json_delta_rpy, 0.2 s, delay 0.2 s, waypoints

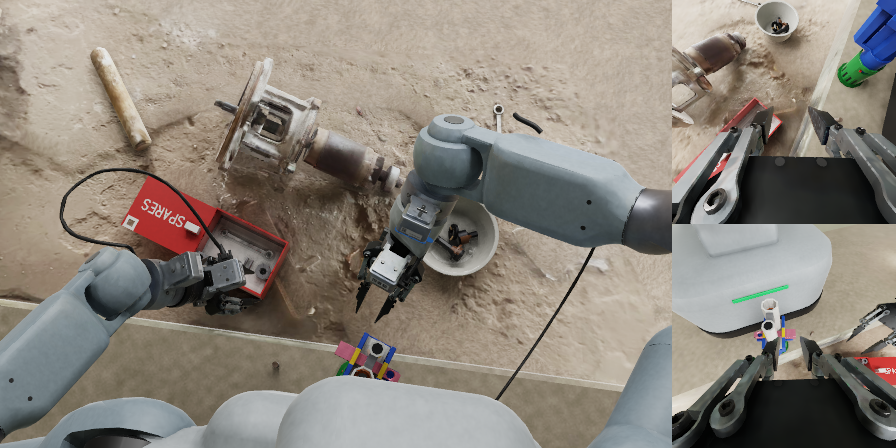R 220 11 377, -67 25 -70, 34 94 1, 31. L 250 208 234, 17 -55 -82, -92 -39 7, 48. Camera 100 44 1551, 21 3 -98, 14 -99 0

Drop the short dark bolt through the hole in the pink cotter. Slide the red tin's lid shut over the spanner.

{"right": {"position": {"x": 70.0, "y": 62.1, "z": -64.4}, "rotation": {"roll": -1.4, "pitch": -2.5, "yaw": -2.9}, "grip": 0.30}, "left": {"position": {"x": 49.7, "y": 94.8, "z": -57.3}, "rotation": {"roll": 5.9, "pitch": 1.4, "yaw": 27.8}, "grip": 0.49}}
